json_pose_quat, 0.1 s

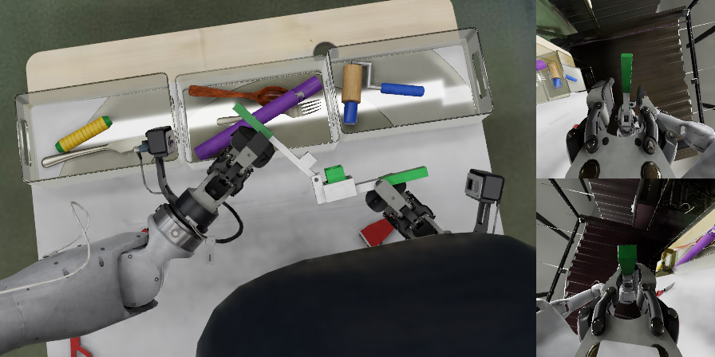R 290 -137 250, 80 56 20, 27 -5 -96, 17. L 374 17 264, 60 -78 21, -27 5 96, 36. Camera 187 34 1117, 16 -2 -99, -15 -99 0
{"right": {"position": [0.290, -0.137, 0.250], "rotation": [0.648, -0.588, 0.234, -0.423], "gripper": 0.017}, "left": {"position": [0.374, 0.017, 0.264], "rotation": [0.709, 0.613, 0.146, 0.316], "gripper": 0.036}}

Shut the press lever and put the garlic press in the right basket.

{"right": {"position": [0.291, -0.137, 0.250], "rotation": [0.648, -0.589, 0.234, -0.423], "gripper": 0.000}, "left": {"position": [0.378, 0.012, 0.267], "rotation": [0.710, 0.612, 0.145, 0.317], "gripper": 0.032}}
